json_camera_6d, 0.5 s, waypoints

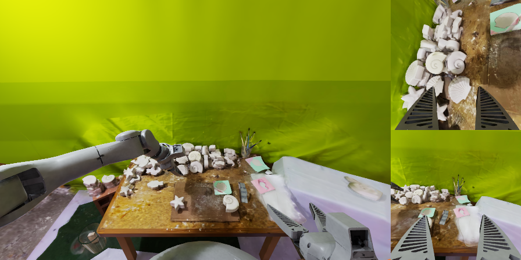R 291 238 483, 1 -14 99, 100 -3 -1, 119. L -80 189 833, 33 45 83, 15 84 -51, 93. Base. Camera 661, -1 -86 -51
{"right": {"position": [0.291, 0.238, 0.483], "rotation": [-0.035, -0.989, -0.142, 0.999, -0.034, -0.011], "gripper": 0.119}, "left": {"position": [-0.080, 0.189, 0.833], "rotation": [0.932, -0.296, -0.208, 0.153, 0.844, -0.514], "gripper": 0.093}, "base": [0.000, 0.000, 0.000]}

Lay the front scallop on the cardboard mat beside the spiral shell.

{"right": {"position": [0.291, 0.238, 0.483], "rotation": [-0.035, -0.989, -0.142, 0.999, -0.034, -0.011], "gripper": 0.119}, "left": {"position": [-0.085, 0.192, 0.834], "rotation": [0.814, -0.579, -0.044, 0.487, 0.722, -0.492], "gripper": 0.097}, "base": [0.000, 0.000, -0.001]}
